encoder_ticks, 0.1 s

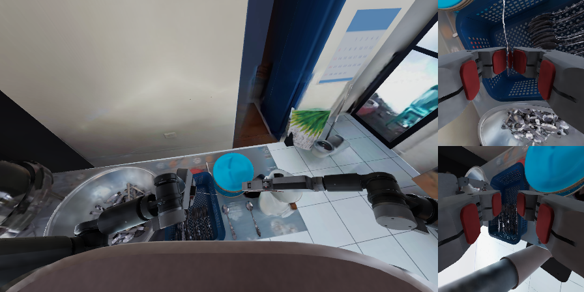R joints -86 40 -149 134 31 -39 -121, 358 -121 313, 25 73 -64, 20 -68 -70, 33. L joints -101 -105 164 -91 10 104 21, 381 144 179, 29 0 -96, -95 10 -29, 11. Torso joints 279. Base. Head 0 50. Camera 78 0 943, 63 0 -77, 0 -100 0
1065,2500,358,3567,2406,1602,668,33,898,857,3918,1012,2157,3226,2289,11,279,0,0,2048,2048,2621

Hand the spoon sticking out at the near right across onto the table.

1121,2510,275,3573,2322,1571,848,31,898,857,3918,1012,2157,3226,2289,11,279,0,0,2047,2048,2620
